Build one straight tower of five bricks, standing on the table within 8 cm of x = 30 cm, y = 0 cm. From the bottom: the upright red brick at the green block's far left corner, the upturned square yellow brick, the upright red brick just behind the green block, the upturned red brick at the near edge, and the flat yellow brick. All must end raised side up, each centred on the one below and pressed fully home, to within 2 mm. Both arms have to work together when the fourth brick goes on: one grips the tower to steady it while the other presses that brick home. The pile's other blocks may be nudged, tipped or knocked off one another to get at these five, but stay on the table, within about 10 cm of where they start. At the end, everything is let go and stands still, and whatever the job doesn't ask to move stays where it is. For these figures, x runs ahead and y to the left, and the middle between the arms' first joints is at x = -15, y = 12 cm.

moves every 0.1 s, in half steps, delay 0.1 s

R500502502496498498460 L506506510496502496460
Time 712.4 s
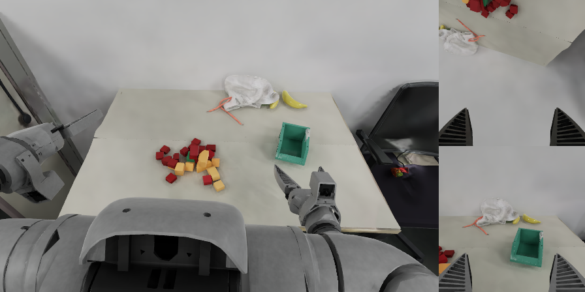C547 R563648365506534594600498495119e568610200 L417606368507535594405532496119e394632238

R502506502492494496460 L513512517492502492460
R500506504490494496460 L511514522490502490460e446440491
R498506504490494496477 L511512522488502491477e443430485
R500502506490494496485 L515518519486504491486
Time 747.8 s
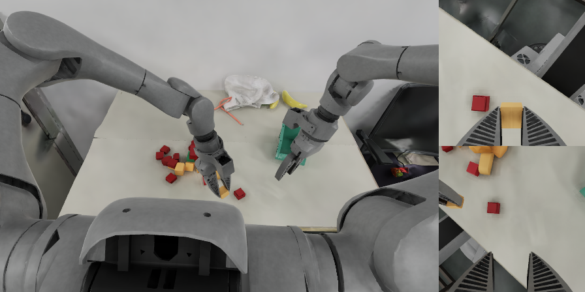C547 R557667372474596492577526558051e609554315 L509687367525596487421512440030e430547353

R470502497495508516500 L494490504491490484490
R480502495496504510500 L496496500494494492490
R480502495494504510500 L496494502494494492490
R474502497495506514500 L494490502493492488490
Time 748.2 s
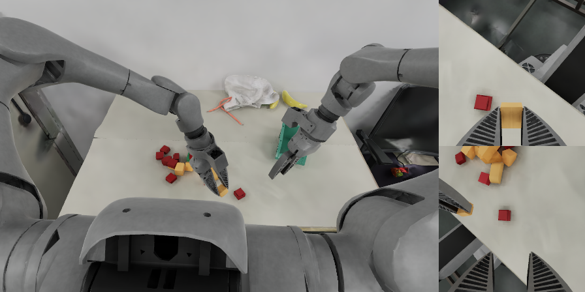C547 R552667371465593490576535555051e609555315 L508685368534593483425515436030e422549352

R468500497495508516500 L490490502491490484490
R464498498495508518500 L492490500491490484490
R474498499497504512500 L494494502494494490490
R476500499495504512500 L494494502494494490490
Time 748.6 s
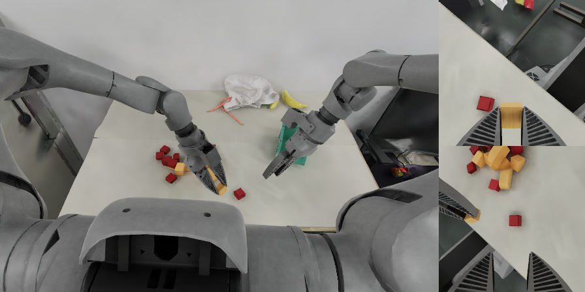C547 R547667371456589489575543550051e610557315 L507682367542589480430518431030e415551351

R468496499495506514500 L492492500491492488490
R466498498495506516500 L490490500491490486490
R466498498495506516500 L490490502491490486490
R476500499495506512500 L492494502494494490490
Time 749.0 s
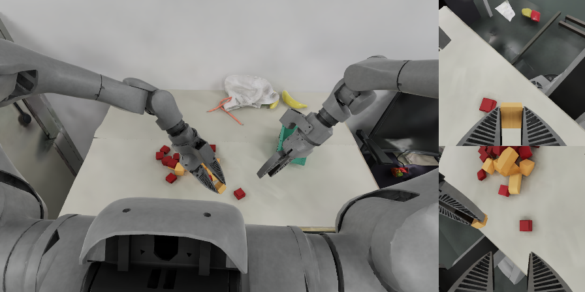C547 R542666370447584487572552546051e610560315 L506680367551583478435520427030e408554350

R476498499495506512500 L492494502494494490490
R470498499495506514500 L490492500491492486490
R466498498495506516500 L488492501489490486490
R466498498495506518500 L486490501489490486490
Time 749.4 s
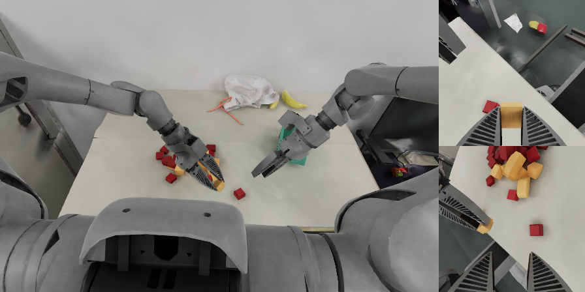C547 R537666370440579486569560541051e611563316 L505677368559577476440522423030e403557348

R478498499497504512500 L490496500494494492490
R478498499497506512500 L490496500494494490490
R468496499495508516500 L490490500491492486490
R466498498493508516500 L486490501489490486490
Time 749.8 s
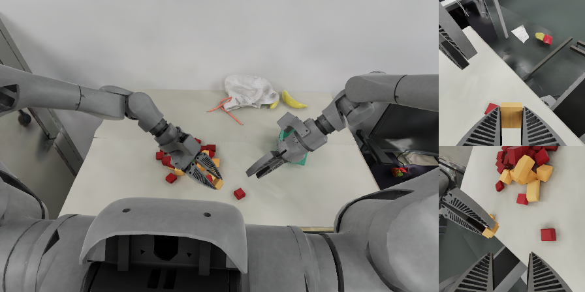C547 R533665370433573486565566538051e611565315 L504675368565572475445522420030e399560346

R468498497493506516500 L486490501489490486490
R468496499495506518500e504534498 L488490501489490484490
R468496499495508518500e506536494 L488490499489490484490
R472502493491508518500 L486490499489490484490
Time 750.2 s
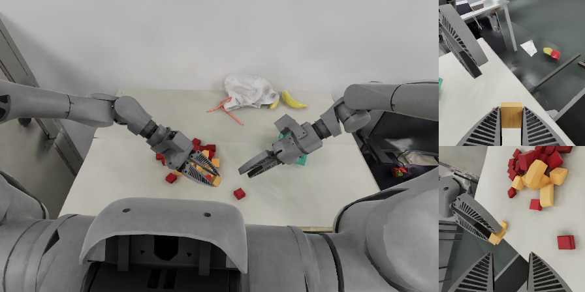C547 R526664370425564487558575532051e611570316 L502672368574562475453522415030e394565344

R472500495493508516500 L488492501489492486490
R470498499493508516500 L488492501489490486490
R468496497493508520500 L488488501489490484490
R468496497493508520500 L486488501489490482490
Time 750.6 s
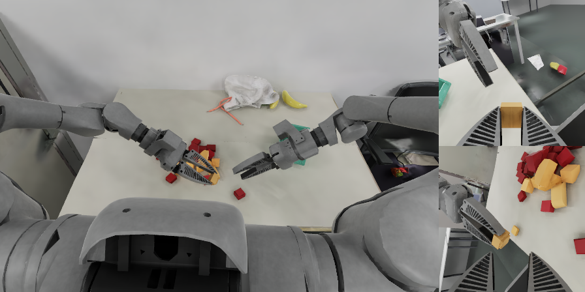C547 R520663369416553488549584524051e612575315 L500668368583551476462520410030e390570342

R476498499495506514500 L490492500491492488490
R478496501495506514500 L490494498491492488490
R476494501495508518500 L490488500489490484490
R476496499493508518500 L490492498489490484490
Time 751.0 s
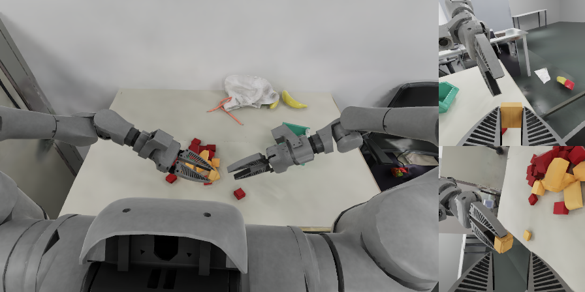C547 R515662369410543490540589519051e612579315 L498665368589540479469518407030e388575340

R480498499493508516500 L490494498491492486490
R482498499495506514500 L492494498491494488490
R482496499495506514500 L492494498491492488490
R482494501495506514500e500530494 L494494498491492488490
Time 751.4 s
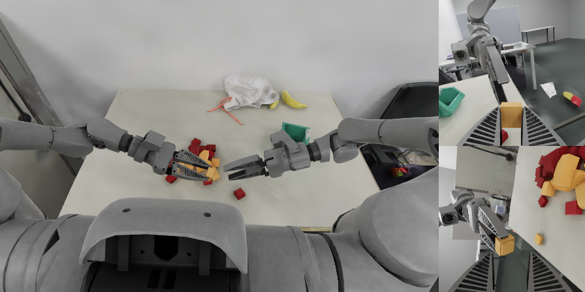C547 R511661368406532493531594514051e612583314 L497662369594530481476515404030e386579338

R484496501495506514500e500528494 L494496498491494488490
R490502494495506512500 L494498498494494490490
R494502496496504508500 L496502498496496494490
R494500498496504508500 L496498500494496494490
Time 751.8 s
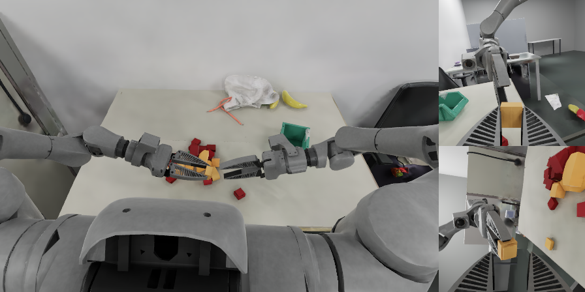C547 R508660369403524495524597511051e611587314 L496661368596522484481512403030e386583337

R492498500494504510500 L498496500494496492490
R492498498494504510500 L498498498494496492490
R492498500496504508500 L498498498494496492490
R492496502498504508500 L498498498496496492490
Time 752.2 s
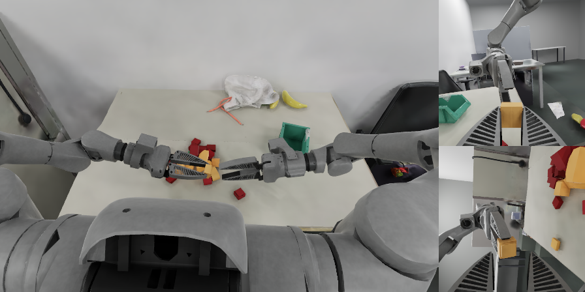C547 R507660368402518497518598507051e611590314 L496659369598516487485509402030e386586337

R492496502498504508500 L498500496496496494490
R494496502496504508500e500522492 L498502496496496494490
R494496502496504508500e500522490 L498500498496496494490
R494498492491508516500 L496494498489492484490
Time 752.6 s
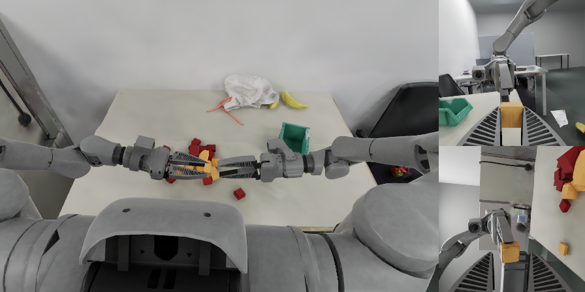C547 R505658369401512499512599506051e611592313 L495658369599510489488507401030e386589336

R488490495489512527500 L496484500483486475490
R492496500493508518500 L498500492487490485490
R498504498496502506500 L500508490496498496490
L502504498
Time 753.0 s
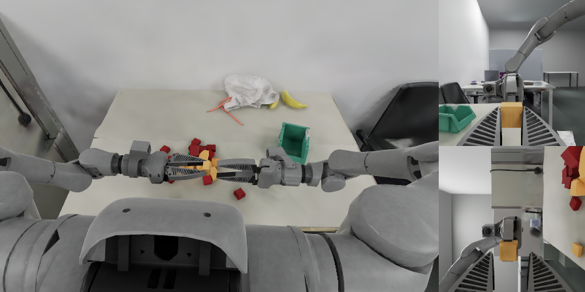C547 R504657368400501504501600500051e610597312 L495656369600498495495500400030e386595335

hold
hold
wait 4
R484498499
R472498499
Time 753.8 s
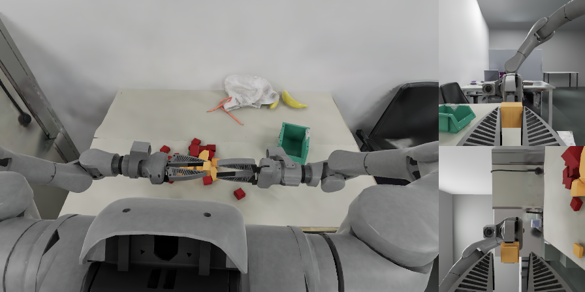C547 R504657369400500504500600500051e610598312 L495656369600498495495500400030e386595335

R470498497
R482500497e502510490
R484500499500502500500e503512488
R487510489
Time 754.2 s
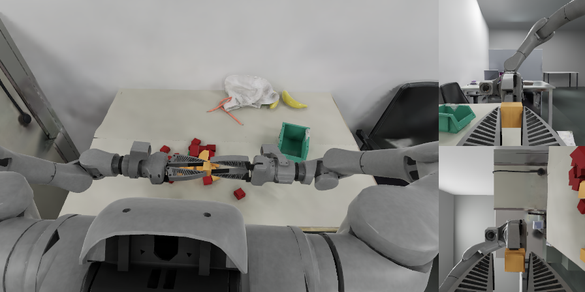C547 R499655370400500505500600501051e609598312 L495656369600498495495500400030e386595335

R486504493
R488500499
R486500499
R486500499
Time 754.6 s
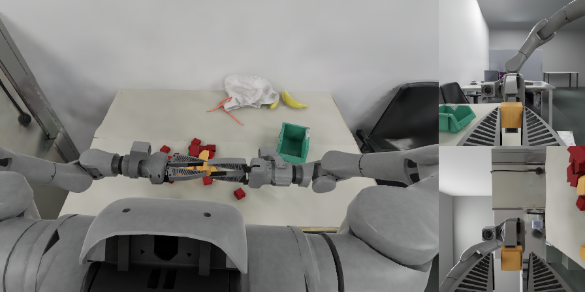C547 R497656368400500505500600500051e610599312 L495656369600498495495500400030e386595335

R486502501
R490502500
R496502498502500498460e502506492
R498500500502500498460e504506492
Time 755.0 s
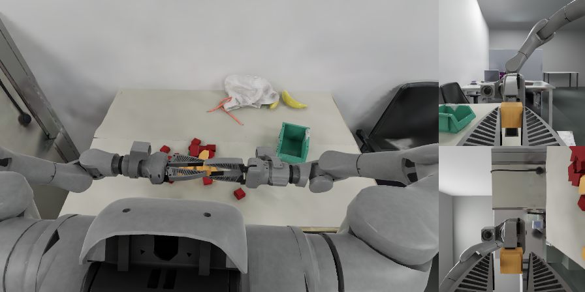C547 R495656368400500505500600500051e609600312 L495656369600498495495500400030e386595335

R502502494498500500468
R500502492498500500469
R500502494500500500469
R500502494500498500469
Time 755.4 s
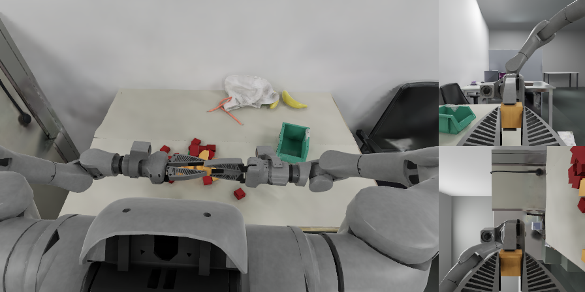C547 R495656369400501506501600501031e609600311 L495656369600498495495501400030e386595335

R500502496
R500502496
R500502496
hold
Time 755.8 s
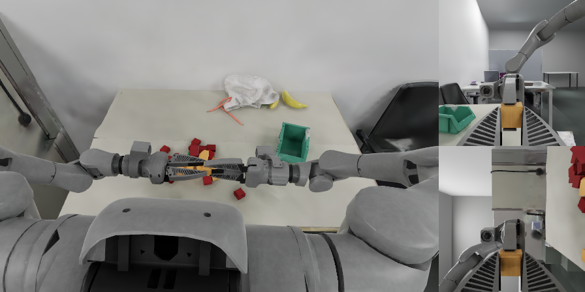C547 R495656369400500506500600501031e609600311 L495656369600498495495501400030e386595335

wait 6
L498502500498500502523
L498502500498500502523
L498500502500500500521
L502498500502500498505
L502496498
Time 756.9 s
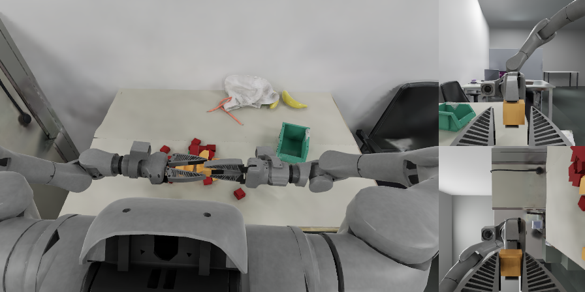C547 R494656368400500505500600500031e609600311 L495657369600499495495500400051e386595335

hold
hold
R508504502503496484490 L490502506505502516500
R516506501509492470490 L483504513511506530500
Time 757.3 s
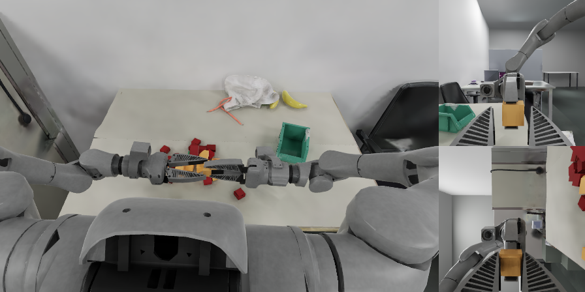C547 R495657368400503505503600500031e610600311 L495657368600500495495500400051e386594335

R518496507511490469490 L479498529513504529500
R518498507509492476490 L482498533511502526500
R516502505507492476490 L481504529509504524500
R510500504505496486490 L489500521507502514500
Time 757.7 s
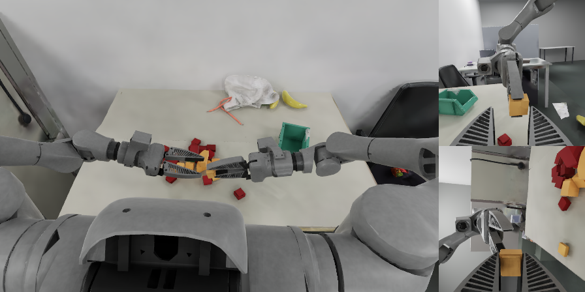C547 R497659368402520500520598506031e612593311 L492658371598518492491505401051e381583333

R508496506505496488490 L491502518507502512500
R512506503505496484490 L489510521505504516500
R514504505505494484490 L487508529507502518500
R514504505505494484490 L487508525507504518500
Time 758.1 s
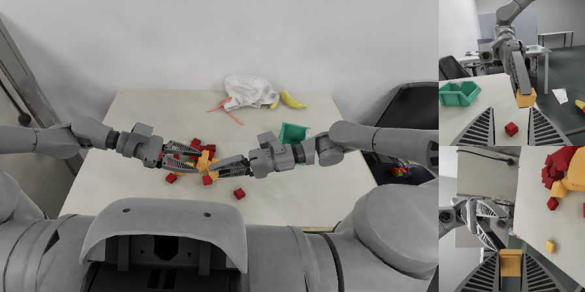C547 R500660368406533497532594510031e612589311 L489659377595530492488509401051e381576333

R510504506503496488490 L491506518505502512500
R508502504503496488490 L491508518505502512500
R508506502503496486490 L489510523505504514500
R508504504503496486490e500494504 L489510527505504514500
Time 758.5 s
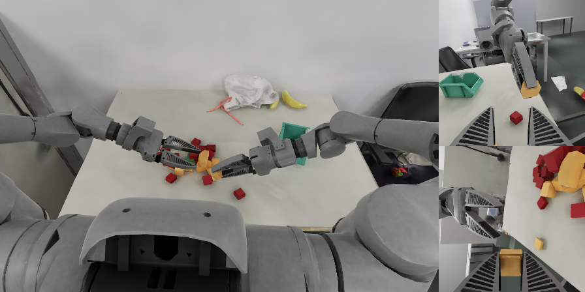C547 R502662369410542495541590514031e612587312 L487660381592539491486511402051e382572334

R508502504503496488490 L489510527507504514500
R508504504503496488490 L489510527507504516500
R506502502504496492490 L493506518505502512500
R504496506504496492490 L493504518502502510500
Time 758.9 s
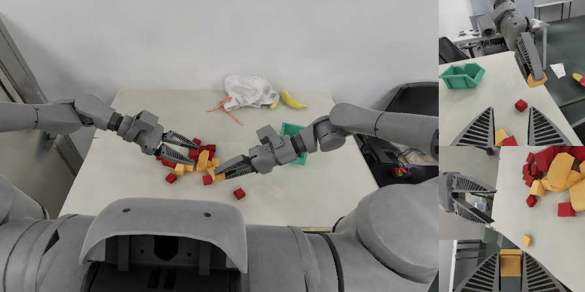C547 R504665369414550493549586517031e612586313 L485662386588547491483514402051e383569336

R506500506504496490490 L491508522505502512500
R506500508505496488490 L491510528505502512500
R506500508504496490490 L491508528505502512500
R506500508504496490490 L489510527505504514500
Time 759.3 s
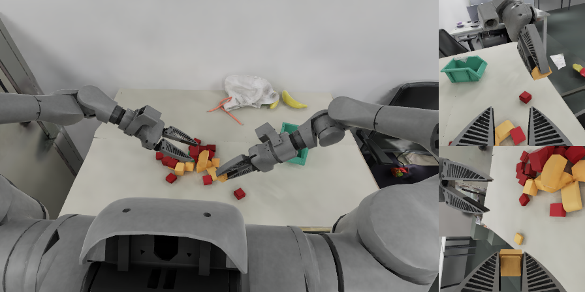C547 R506667369419558492555581521031e611584315 L483663391584554492481515403051e386566338

R506502508503498488490 L491508524505504514500
R506500508504498490490 L491508526505504512500
R506502504504496490490 L491510526505504512500
R508506504503496488490 L491512526505502514500
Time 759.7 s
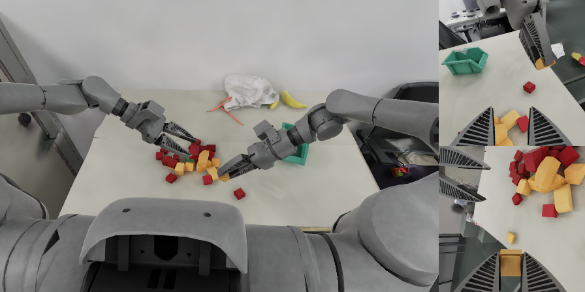C547 R508668371424564491561575524031e611581317 L482664397579561492478516404051e389564340

R508506504503496488490 L491510526505502514500
R506504502504496490490 L491508528505502512500
R506504502504496490490 L489510529505504512500
R504500502502498492490 L493508518502502510500
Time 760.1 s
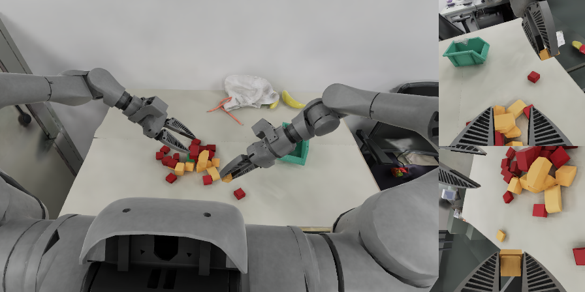C547 R510671371430571491567569528031e610580319 L480666402574567493475517405051e393562343

R504502502502498492490 L495508518502502510500
R506506502502496490490 L491510522505502512500
R506506502502496490490 L491510526505504512500
R506506504504496490490 L491510528505504512500
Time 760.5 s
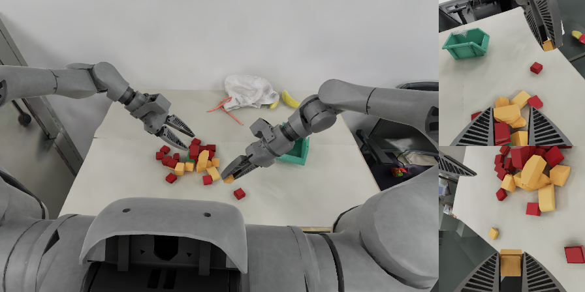C547 R512673372435576491571564530031e608578320 L479667407569572494473518405051e396561345

R508508504503496488490 L491512526505502514500
R506506502503496488490 L491514524505502514500
R502502502502498494490e496502506 L493506518502502508500
R504502502502498494490e494504506 L493508518502502510500
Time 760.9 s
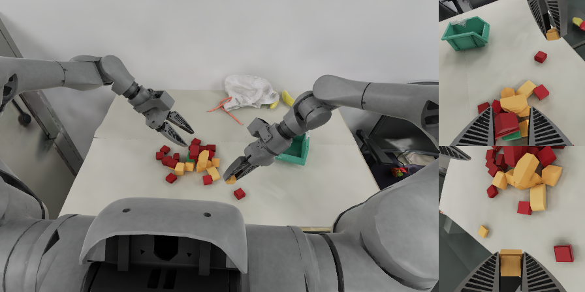C547 R514675372442581491575557534031e607576323 L477669412563578495470519406051e401559348

R508510500502498490490 L493512522505502512500
R506510502501496488490 L493512526505502514500
R504506502503496488490 L491510528505502514500
R506506504503496488490 L491510526505504514500
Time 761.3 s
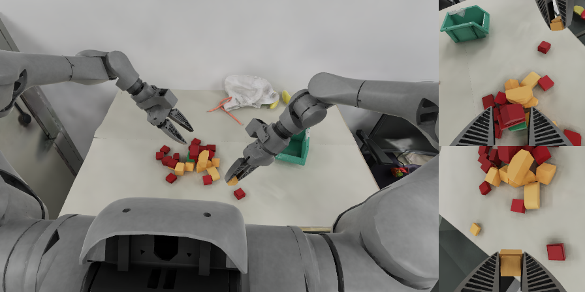C547 R516677373449585491578551536031e606576325 L476671417557582497468519407051e405559350

R504506504504496490490 L491510524505504512500
R504508506503496488490 L493512524505502512500
R506510508503496488490 L491514524505502514500
R504508508503496488490 L491514526505504516500
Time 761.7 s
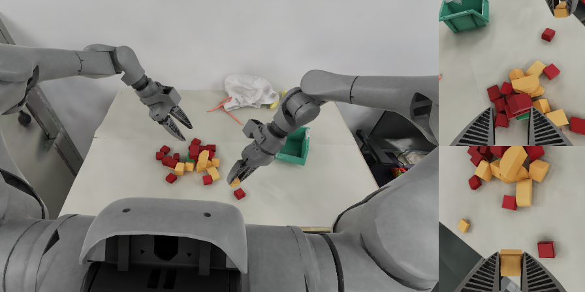C547 R518680373457590491581543540031e603574327 L475672422550587499465520409051e411558352

R506510508503498486490 L491514526505504516500
R506510510505496486490 L493514524505502516500
R502504510504498492490 L495510514502502510500
R502506506504498490490 L493512516503502512500
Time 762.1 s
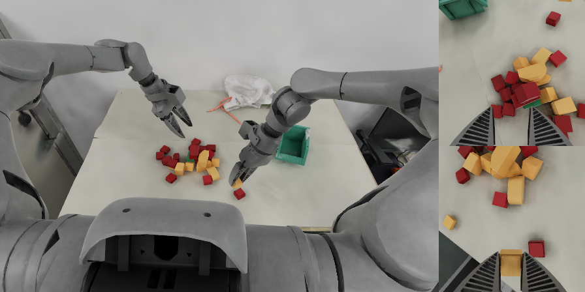C547 R520683374466594492583534544031e600572331 L474674428542591502461519410051e417558354

R508512508505496486490 L491514522505504516500
R506512508505494484490e481498519 L491516524505504518500
R504512506505496484490 L491516522505504518500
R500510500504498490490 L493514514505502514500
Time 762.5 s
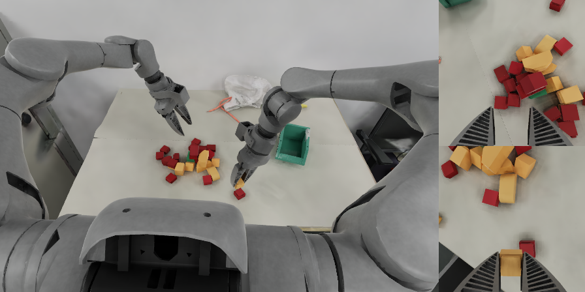C547 R522685375477597495585523547031e597571334 L472676433533594504457519411051e424559355

R500512502503496488490 L495514512505502514500
R506516502503496484490 L493514518507502518500
R504514504503496484490 L495512520507504518500
R504512508505496486490 L497508518507504516500
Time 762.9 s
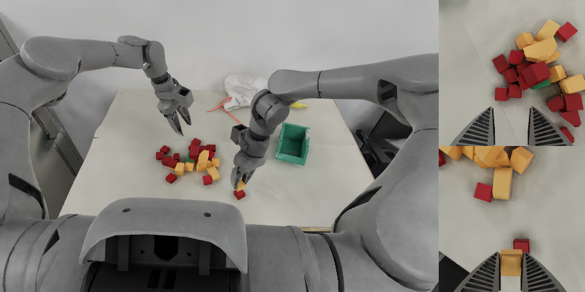C547 R523689375487599496585513551031e593571337 L471678436523597507454517413051e429559356

R502508508504496490490 L495508512505502512500
R500508504502498494490 L496506506502500510500e528500501
R502510504 L496506506502500508500e524498499
R502512502500502498490 L504500508502502506500
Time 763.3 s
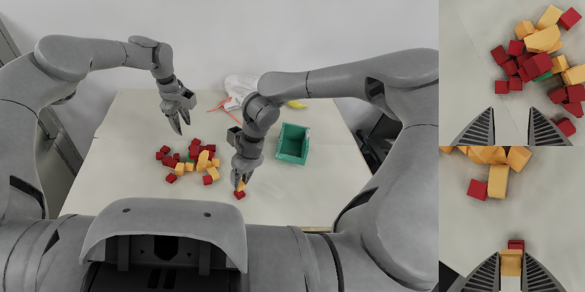C547 R524690376494600498584506553031e589570340 L470680437515599509452515414051e435559356

R504512502502502496490 L500502506502502506500
R504512502 L498504500
R500510498 L496506500502500506500
R500510498500500498490 L496504502502500506500
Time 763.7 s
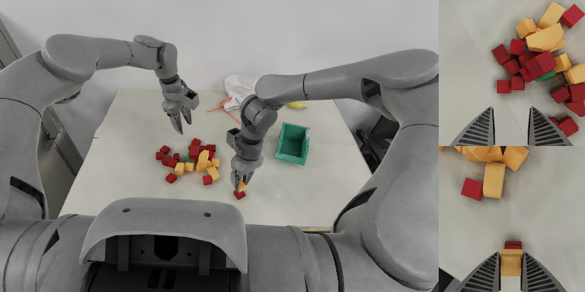C547 R525692376496600499585504553031e588571341 L471680438512599510450515414051e437559356

R502510500 L498502502
R502508502 L496502504502500504500
R504508504 L494504504502500506500
R504508506500500498490
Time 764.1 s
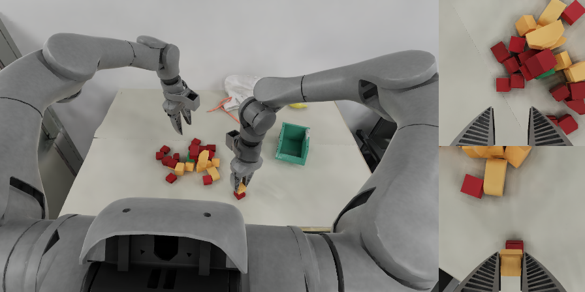C547 R525694376497600499584503554031e587571341 L470680438509599511450514415051e438558356

R502508504 L500502502502502504500
R502506500 L496502502
R504506500500500498490
R504506500 L498502502502500504500
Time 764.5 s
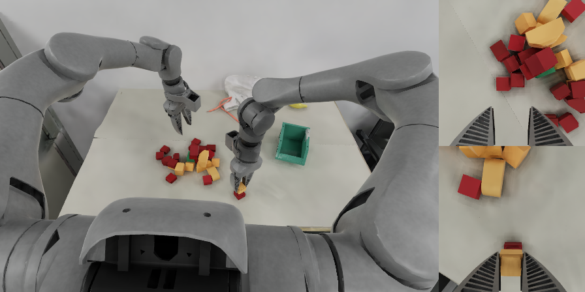C547 R525695376497600499584503554031e586572342 L470681439508599512449514415051e439558356

R504506500
R504506502 L502502502
R504508504502500498490 L498502502500502504500
R504508504
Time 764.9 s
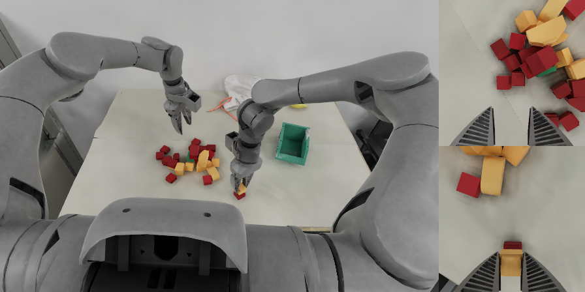C547 R525696376498600499584502554031e586572342 L470681439506599513449514415051e440558356

R504506502 L500504496500502504500
R502506500 L500504496
R502504502
hold
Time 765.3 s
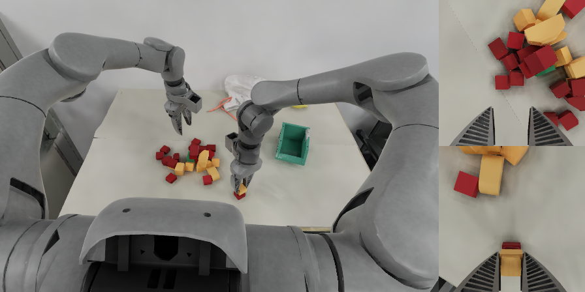C547 R526697376499600499584501555031e586573342 L470681439505599513448513416051e441558356

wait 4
R498504500500502498490
R496508500
R496508496
R498508496
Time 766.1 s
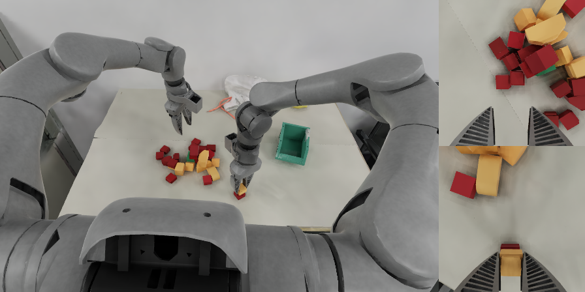C547 R526698377500600500584500554031e585573342 L470681439504599513448514416051e441558356

R498504498
hold
hold
hold
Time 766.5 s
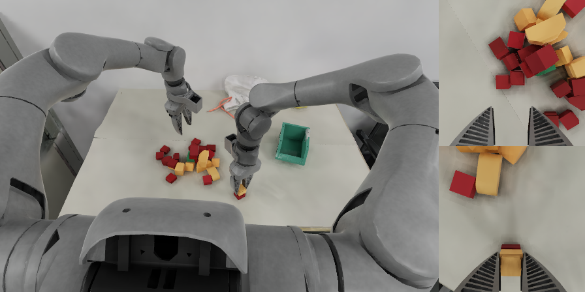C547 R525699377500600500584500554031e585574343 L470681439504599513448514416051e441558356

R500500498
R498502498
R498504498
R500504498
R500504500
R500504500
hold
